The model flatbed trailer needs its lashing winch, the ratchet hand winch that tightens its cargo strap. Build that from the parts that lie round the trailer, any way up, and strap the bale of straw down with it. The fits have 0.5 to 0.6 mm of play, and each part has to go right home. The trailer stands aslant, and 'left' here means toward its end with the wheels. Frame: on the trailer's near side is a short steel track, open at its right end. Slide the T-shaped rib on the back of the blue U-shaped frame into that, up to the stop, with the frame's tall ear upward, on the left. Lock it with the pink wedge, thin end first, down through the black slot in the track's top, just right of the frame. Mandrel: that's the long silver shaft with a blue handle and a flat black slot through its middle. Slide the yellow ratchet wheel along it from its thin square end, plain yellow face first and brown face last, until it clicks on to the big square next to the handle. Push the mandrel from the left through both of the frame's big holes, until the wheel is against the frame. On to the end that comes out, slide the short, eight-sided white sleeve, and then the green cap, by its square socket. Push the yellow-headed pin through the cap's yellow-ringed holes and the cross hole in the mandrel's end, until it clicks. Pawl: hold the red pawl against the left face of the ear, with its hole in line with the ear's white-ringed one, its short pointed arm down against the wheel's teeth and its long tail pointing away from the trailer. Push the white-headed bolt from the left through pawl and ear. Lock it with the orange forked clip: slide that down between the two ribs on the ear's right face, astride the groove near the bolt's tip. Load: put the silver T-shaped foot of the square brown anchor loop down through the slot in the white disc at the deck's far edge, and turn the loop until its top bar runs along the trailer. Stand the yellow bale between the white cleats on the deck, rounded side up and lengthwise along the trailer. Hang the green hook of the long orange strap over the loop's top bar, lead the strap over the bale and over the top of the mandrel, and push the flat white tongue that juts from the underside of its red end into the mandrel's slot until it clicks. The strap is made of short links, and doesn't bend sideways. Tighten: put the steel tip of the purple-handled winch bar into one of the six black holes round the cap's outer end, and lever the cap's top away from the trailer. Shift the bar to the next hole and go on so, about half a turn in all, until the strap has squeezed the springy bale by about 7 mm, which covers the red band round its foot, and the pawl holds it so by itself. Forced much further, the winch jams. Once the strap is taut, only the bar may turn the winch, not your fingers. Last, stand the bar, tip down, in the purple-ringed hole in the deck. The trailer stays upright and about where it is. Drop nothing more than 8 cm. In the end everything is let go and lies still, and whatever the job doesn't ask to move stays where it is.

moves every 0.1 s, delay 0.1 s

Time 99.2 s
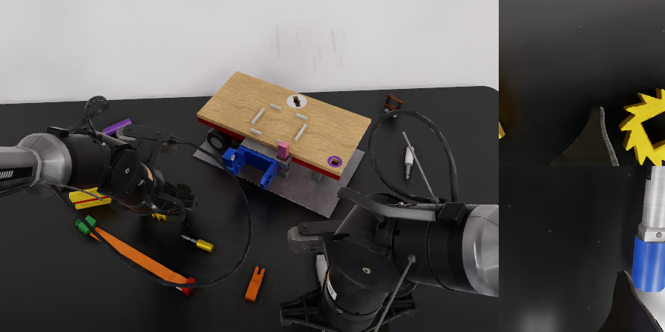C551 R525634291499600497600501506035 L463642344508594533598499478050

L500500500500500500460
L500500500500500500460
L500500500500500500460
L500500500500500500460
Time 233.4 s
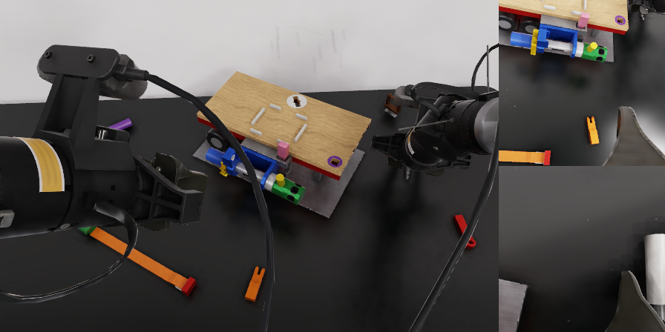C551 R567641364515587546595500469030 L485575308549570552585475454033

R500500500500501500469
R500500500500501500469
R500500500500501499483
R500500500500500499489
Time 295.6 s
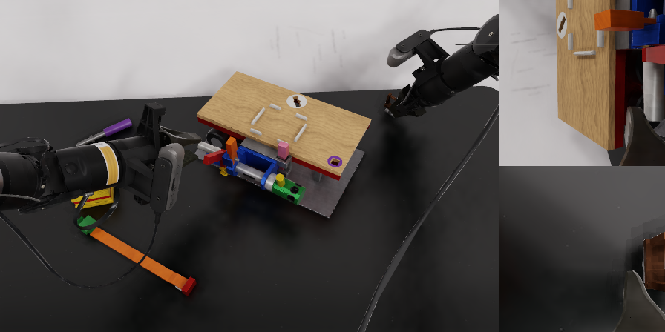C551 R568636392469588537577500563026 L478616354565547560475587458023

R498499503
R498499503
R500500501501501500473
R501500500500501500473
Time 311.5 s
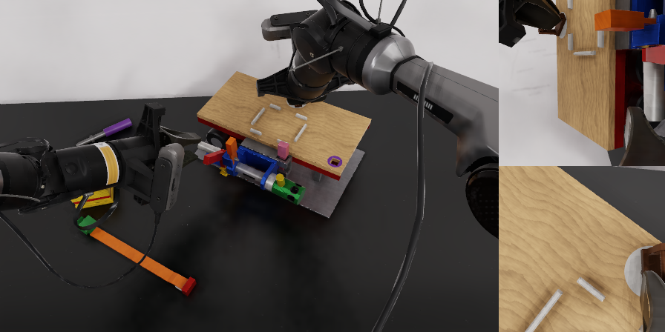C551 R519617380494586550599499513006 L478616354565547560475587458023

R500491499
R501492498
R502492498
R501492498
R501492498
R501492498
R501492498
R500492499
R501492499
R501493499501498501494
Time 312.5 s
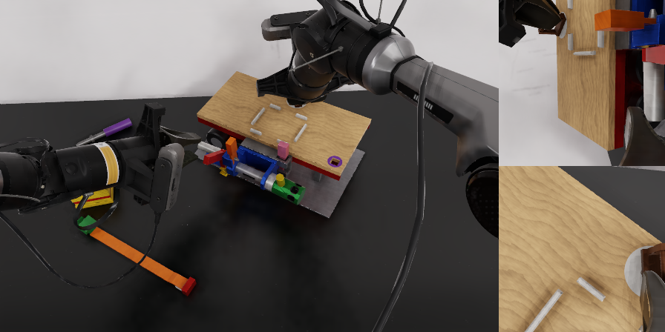C551 R519617380495586550599498513006 L478616354565547560475587458023

R502494498501495501494
R503494498501489500494
R503494498501484500494
R504494498501481500494
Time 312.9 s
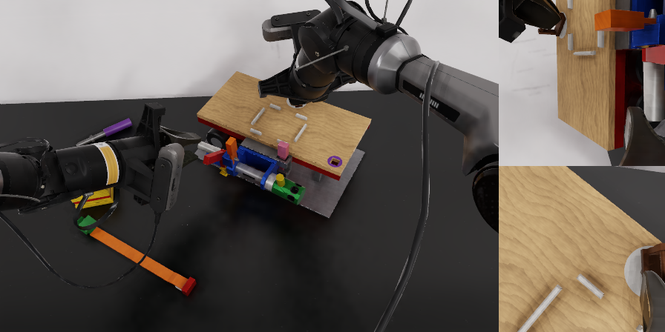C551 R519617380490586550597499522006 L478616354565547560475587458023

R504494498501480500494
R504494498501480500494
R504495499501478499494
R505495499501477498494
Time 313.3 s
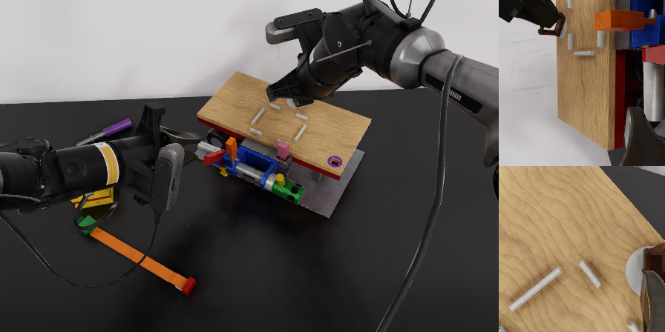C551 R520617380478586546591501541006 L478616354565547560475587458023

R505494499501477498494
R505494499501479499494
R505494499500479499494
R505494499500479499494
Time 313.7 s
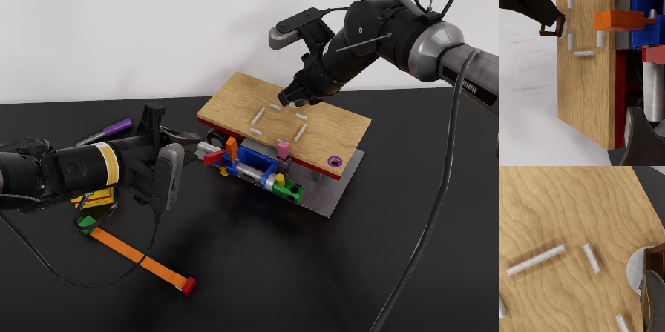C551 R520617380469586540578499562006 L478616354565547560475587458023

R505494499500479499494
R505494500501479499494
R505494501501480500494
R505493501501484500494
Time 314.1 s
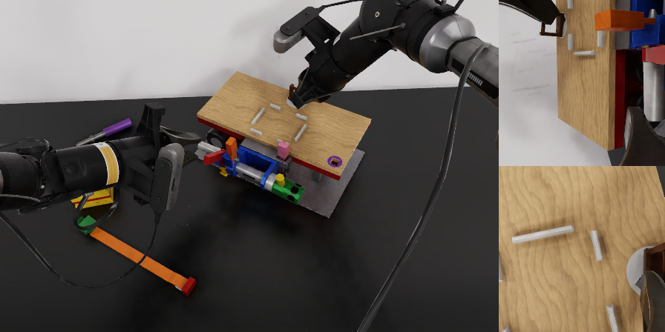C551 R520617381461586532562499578006 L478616354565547560475587458023

R505493501501488500494
R504493501501493500494
R504493501500497501494
R505493501
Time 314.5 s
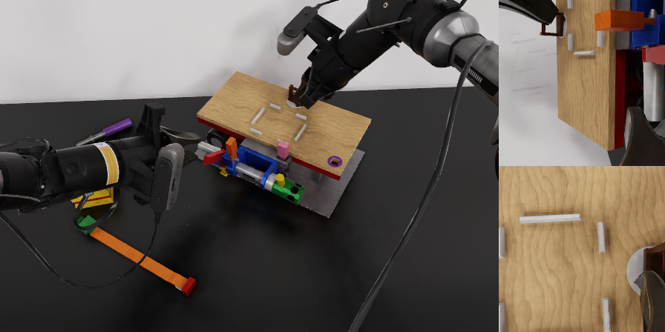C551 R520617381458586528554498584006 L478616354565547560475587458023

R504493500
R504494500
R504494501
R504493501
R504493501
R502493500
R500493500
R501493501500500501514
R501493501500500501510
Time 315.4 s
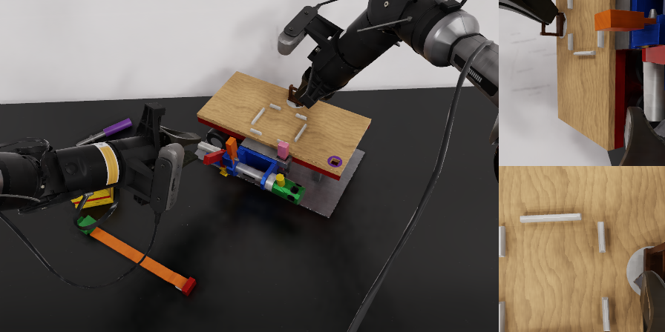C551 R520617381458586527553499585008 L478616354565547560475587458023

R501493501500501501507
R501496505502502502500
R501497506502502502500
R501498506502502501500
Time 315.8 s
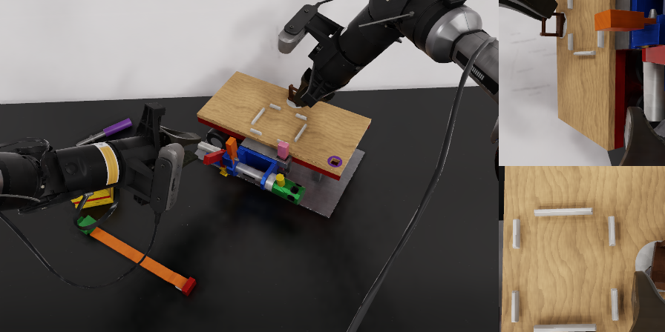C551 R520615379457587525552501585016 L478616354565547560475587458023

R502497504 L498498502501498501540
R503495502 L495495504502496502540
R505488498502502501500 L485491508503491504540
R506482494502502501500 L476488512504487506535
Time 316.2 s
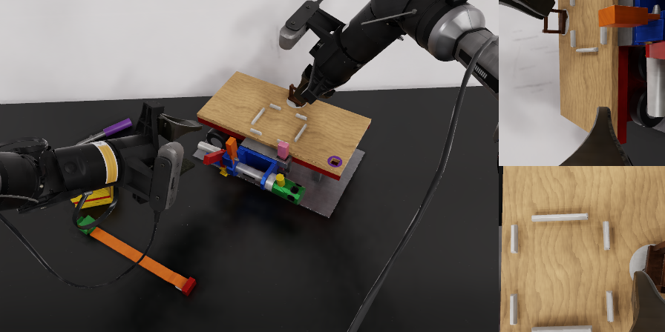C551 R521613379457586527553500585016 L477614355562547563475588459069

R500478488503505503500 L467486515503483508523
R494476484505507506500 L460486516503480509508
R492483487504506505500 L468491511501484507500
R487485483506509507500 L466493509500484507500
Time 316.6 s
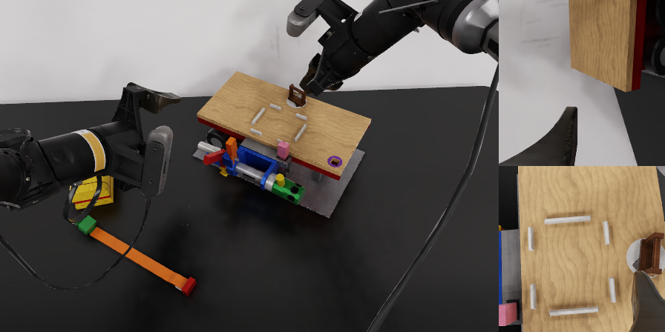C551 R521605376455583534558498581016 L467609360546548574475588459092

R483486476507511509500 L461494508498482507500
R486491480506510508500 L468496506498485506500
R488492478507511509500 L464497504496484506500
R492494474508513510500 L461496503495482506500
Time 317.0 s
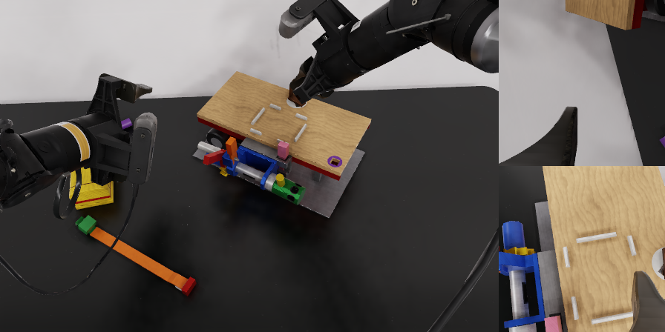C551 R517600368453576544567498575016 L457608361531553579476585453092

R495497480506511507500 L468496503496486505500
R498500479507512508500 L466497501495485504500
R501503475508514509500 L463499499492484503500
R508508471510517510500 L458502495489481503500
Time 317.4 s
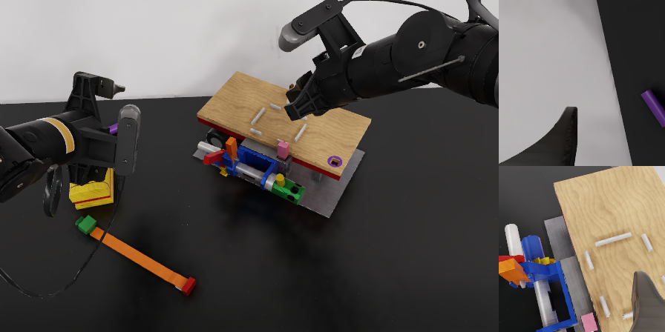C551 R517599360454568557577499564016 L446608361514559580479580444092

R511510471510518511500 L457504492486481502500
R515512473511518510500 L461508489484482500500
R519514475512519509500 L467511487482485498500
R521513478513517508500 L474513486481486495500
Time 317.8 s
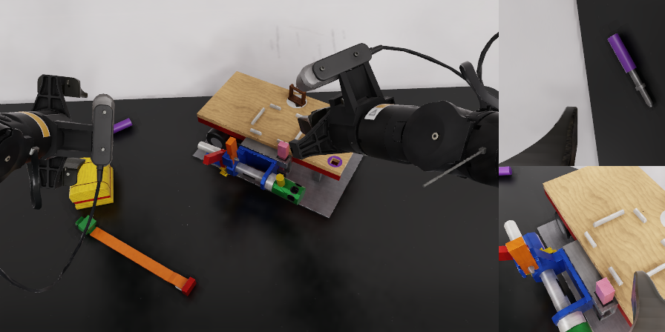C551 R521603350461556573588501547016 L433610358498571570491570429092

R522511481513515507500 L478515485480488494500
R517507486510511505500 L484518486479490492500
R512504491508507503500 L489521486478491490500
R506501495505504501500 L494521487479493488500
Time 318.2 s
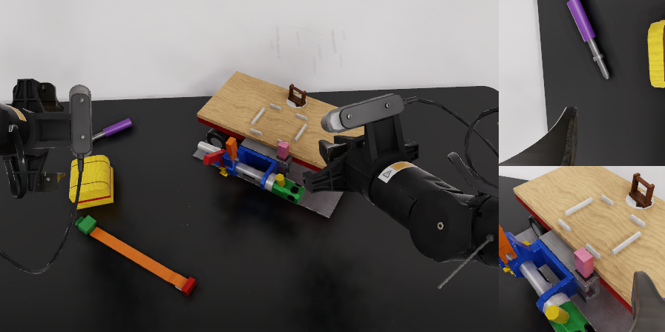C551 R527606345469545584594502534016 L426614354495584554506554416092

R502501497503502500500 L498520488479495486500
R500502498 L502518491480497484500
R500503498 L505516493481498482500
R500503498 L508514495483500481500
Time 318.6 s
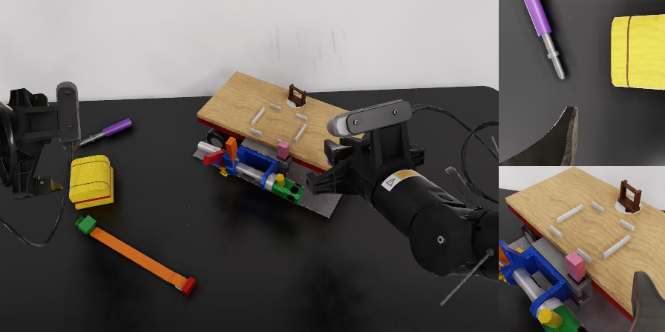C551 R528606345471543585595503531016 L425619351506593535518534408092

R500504498 L509512497485501480500
R500503498 L510510500487502478500
R499502499 L509508502488502477500
R499502499 L508505502491502483500
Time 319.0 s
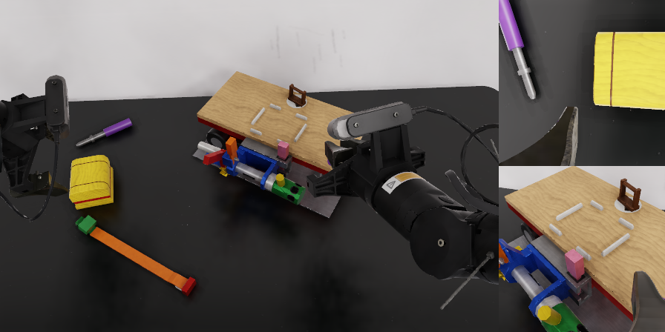C551 R528606344471543585595502532016 L426622352526594523524516404092

L507504502493503485500
L506503504494503484500
L506502503496503487500
L505502502497503489500
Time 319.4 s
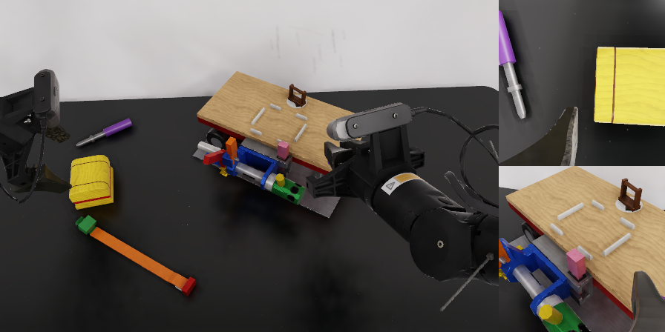C551 R528606344471543586595502532016 L427623354540590517525507404092

L504502501498503491500
L504501501498503493500
L504501500498502495500
L504501499498502497500
